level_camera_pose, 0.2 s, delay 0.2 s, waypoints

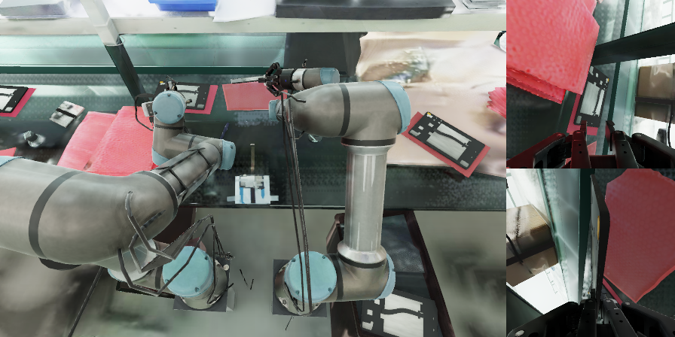R 28 797 881, -75 45 49, 8 79 -61, 7. L -273 712 687, -19 67 72, -17 -74 64, 29. Camera 930, -1 87 50, 100 1 0
R507699470425545549508579439007 L432678422481567572483426564029

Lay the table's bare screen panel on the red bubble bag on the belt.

R506710474427544551507580441021 L432678422480567572483425564029
